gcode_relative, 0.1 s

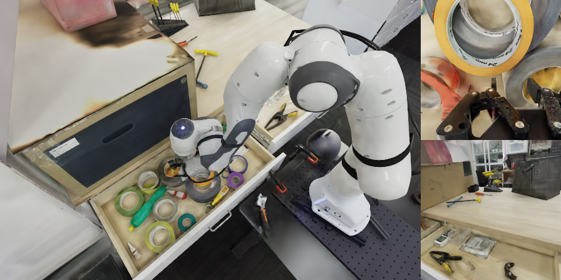R 482 334 -93, 16 -4 -99, 18 98 -1, 52. Camera 72 540 800, 41 -35 -84, -65 -76 0

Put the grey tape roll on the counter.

G91 G1 X-0.1 Y-0.4 Z0.2 A0.0 B0.0 C0.0 S52.0
